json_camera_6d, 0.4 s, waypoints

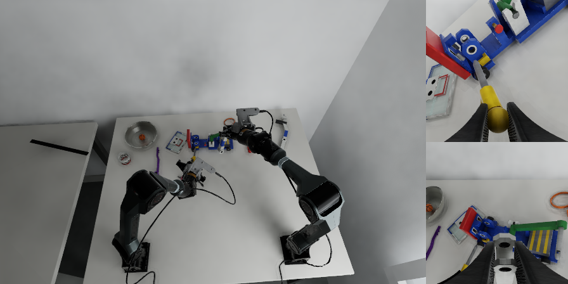R 62 -50 989, -44 -20 88, 90 -11 42, 20. L -91 99 1121, 7 -41 91, 80 57 19, 19. Camera 1029, -1 -57 -82
{"right": {"position": [0.062, -0.050, 0.989], "rotation": [-0.014, -0.973, -0.231, 0.898, -0.114, 0.424], "gripper": 0.020}, "left": {"position": [-0.091, 0.099, 1.121], "rotation": [0.594, -0.715, -0.369, 0.801, 0.567, 0.191], "gripper": 0.019}}

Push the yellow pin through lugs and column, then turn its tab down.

{"right": {"position": [0.037, -0.072, 1.053], "rotation": [0.456, -0.880, -0.134, 0.767, 0.312, 0.560], "gripper": 0.000}, "left": {"position": [-0.090, 0.091, 1.119], "rotation": [0.618, -0.689, -0.377, 0.784, 0.574, 0.235], "gripper": 0.000}}
